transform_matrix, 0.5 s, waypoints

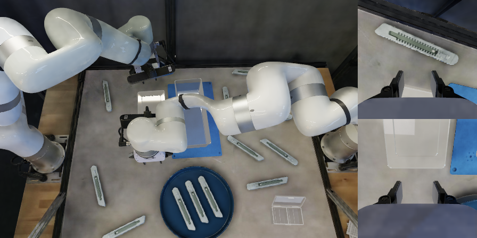R -37 150 55, 4 0 -100, 4 -100 0, 50. L 317 171 40, -3 0 -100, 29 -96 -1, 46. Camera -323 60 978, 43 -1 -90, -3 -100 -1
right matrix: 0.998 0.043 0.038 -0.037 0.043 -0.999 0.001 0.150 0.038 0.001 -0.999 0.055; gripper: 0.050
left matrix: 0.957 0.290 -0.033 0.317 0.290 -0.957 0.001 0.171 -0.032 -0.011 -0.999 0.040; gripper: 0.046

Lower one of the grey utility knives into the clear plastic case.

right matrix: 0.998 0.043 0.038 -0.045 0.043 -0.999 0.001 0.134 0.038 0.001 -0.999 0.078; gripper: 0.044
left matrix: 0.803 0.596 -0.021 0.335 0.596 -0.803 -0.003 0.177 -0.019 -0.011 -1.000 0.041; gripper: 0.044
